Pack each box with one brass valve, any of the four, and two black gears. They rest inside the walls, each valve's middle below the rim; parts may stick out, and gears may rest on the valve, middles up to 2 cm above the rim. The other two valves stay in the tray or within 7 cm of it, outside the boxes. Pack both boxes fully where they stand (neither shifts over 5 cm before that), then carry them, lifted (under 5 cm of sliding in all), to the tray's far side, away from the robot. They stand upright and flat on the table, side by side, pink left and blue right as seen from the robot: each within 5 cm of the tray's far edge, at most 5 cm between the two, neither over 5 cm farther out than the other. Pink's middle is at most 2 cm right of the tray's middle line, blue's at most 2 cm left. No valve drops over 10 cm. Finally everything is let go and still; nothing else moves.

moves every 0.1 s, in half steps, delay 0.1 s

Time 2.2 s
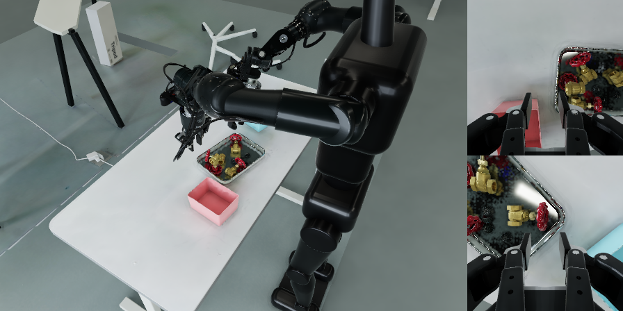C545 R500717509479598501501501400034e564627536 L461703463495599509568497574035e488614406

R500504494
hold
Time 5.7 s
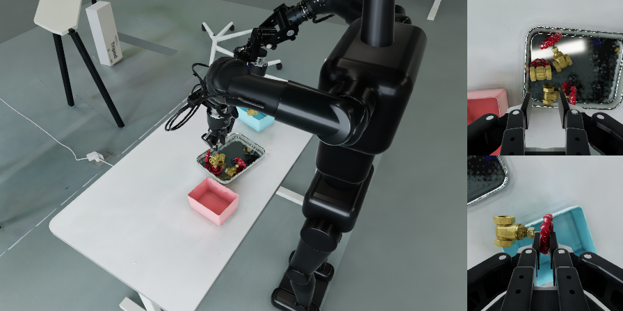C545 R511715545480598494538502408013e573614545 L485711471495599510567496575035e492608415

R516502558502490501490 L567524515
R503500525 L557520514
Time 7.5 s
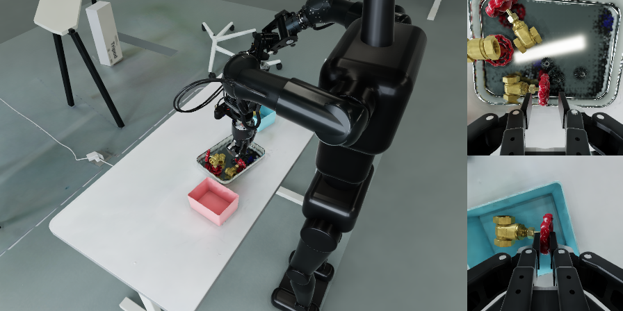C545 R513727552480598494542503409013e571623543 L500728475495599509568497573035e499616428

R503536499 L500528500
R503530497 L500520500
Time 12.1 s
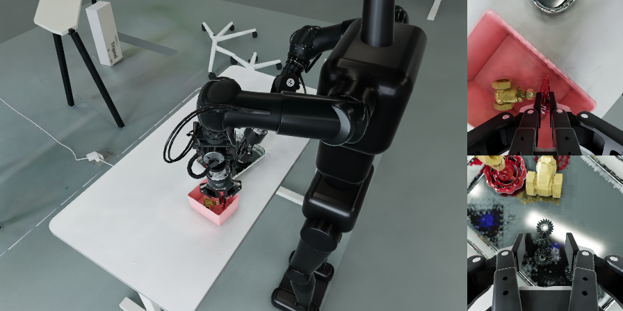C545 R496741482456590496496493400042e556642520 L484733428503599510600497505012e487611396

R500504500500500500464 L502502501500500500509
R500502500500500500483
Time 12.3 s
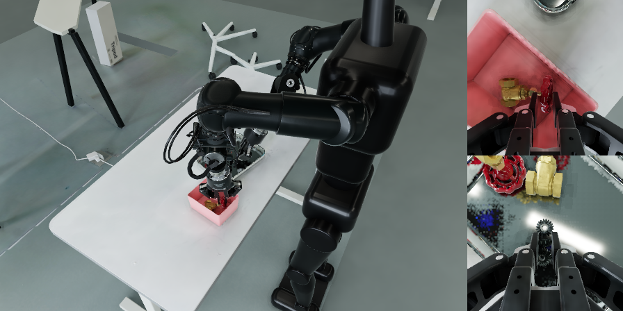C545 R496742482456590496496493400017e556642520 L484733428503599510600497505021e487612396

R501502498500500500484
R503502499500500500484
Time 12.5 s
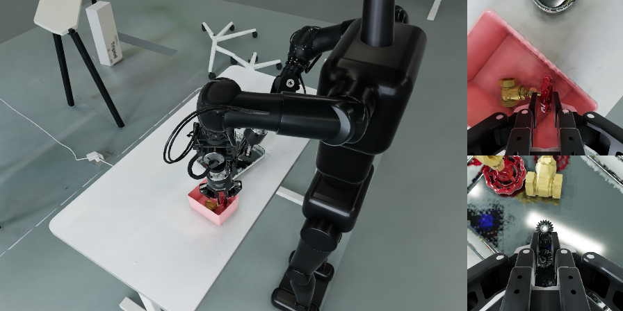C545 R496742482455589496496493400017e556642520 L484733428503599510600497505021e487611396

R503476499500500500484 L502474501
R502450501 L503446499
R501434515501498498490 L500420506500500500519
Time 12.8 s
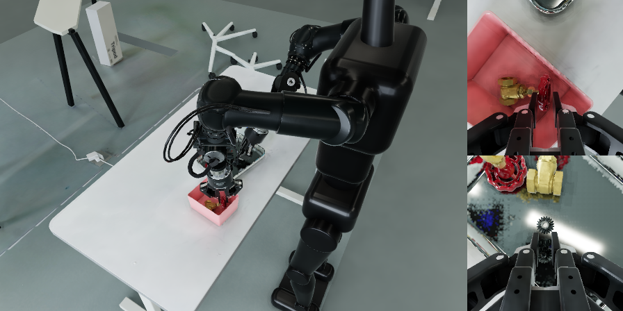C545 R497738482456590496495493400017e556639522 L485728428503599510600496505021e488607394

R508436533501496496490 L501410513500500500519
R523448567502494490490 L510438547507504503512
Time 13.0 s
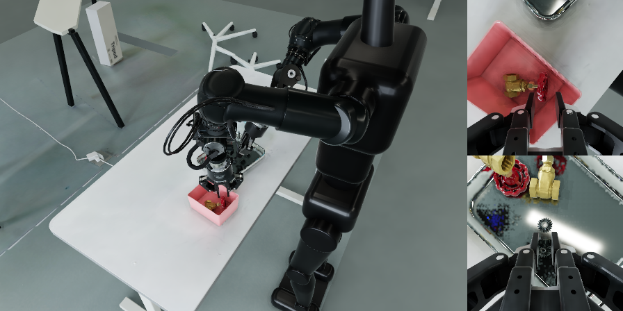C545 R498732484458591495497493400017e557634526 L485720429504599510600496505037e489602393

R535460593503492486490e522424554 L521468573514506503500
R541464615506490485490e529420552 L538498601517508500500
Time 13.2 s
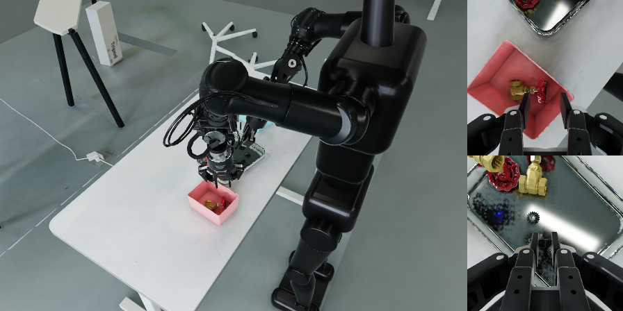C545 R501729490462592494499493400017e558629530 L486717434502599513600497503039e490599394

R543464620507488483490 L544512618517510500500
R545468623507490483490 L550522625517510500500
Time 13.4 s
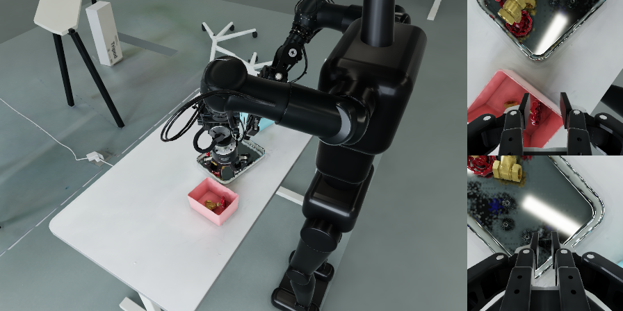C545 R507725504470595494505495400017e562620536 L490717448502598521600498500039e490602400

R545470623507492483490 L551524627519510501500e499554558
R546480623505492483490 L551524627519510501500e503558557
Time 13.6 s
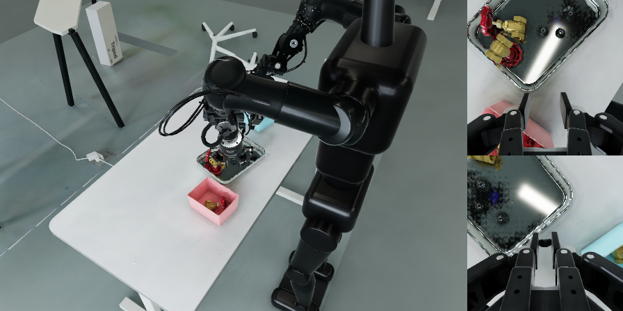C545 R511723512475597495508497400017e566616539 L494719458502597526600499497039e490605405

R546486625505492483490 L552524625520510499500
R544496614506494485490 L547520615517510500500
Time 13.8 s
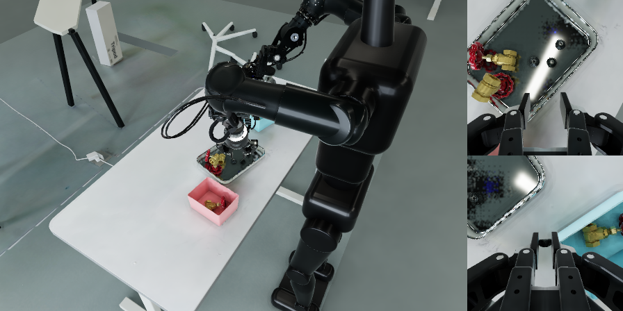C545 R516722524482598495512497401017e569613542 L498721471503594533600499494039e490611411

R537500598505494487490 L544518603515508499500
R527504568504496491490 L531514574511506500500
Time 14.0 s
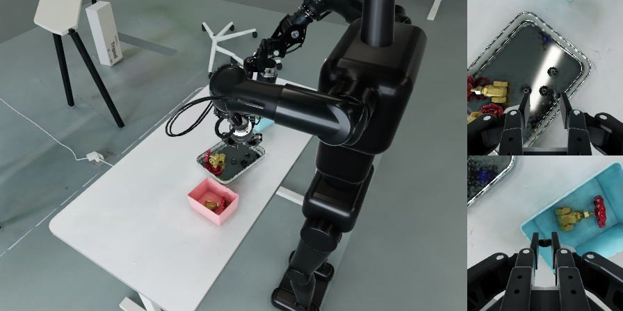C545 R521722535487599496515498401017e572612544 L503723483503592538600500491039e492616417

R517504550502498494490 L522512549506504500500
R509502521 L511506521e501524503
